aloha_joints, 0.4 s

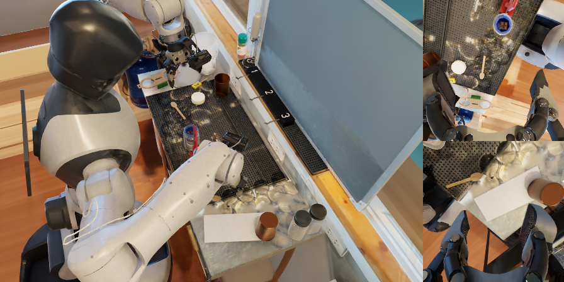R joints 107 -33 -82 -120 35 -15 67, 341 -284 224, 27 26 -93, 71 -71 0, 71. L joints -72 -49 30 -106 -47 -15 -77, 332 103 316, 12 -25 -96, -93 -38 -1, 100. Camera 106 -749 1082, 22 58 -78, 93 -36 0
[-1.258, -0.853, 0.518, -1.847, -0.825, -0.255, -1.344, 0.83, 1.873, -0.576, -1.426, -2.094, 0.607, -0.257, 1.161, 0.59]

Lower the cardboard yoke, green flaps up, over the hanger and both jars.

[-1.415, -0.741, 0.654, -1.891, -0.832, -0.175, -1.377, 0.85, 1.873, -0.576, -1.426, -2.094, 0.607, -0.257, 1.161, 0.59]
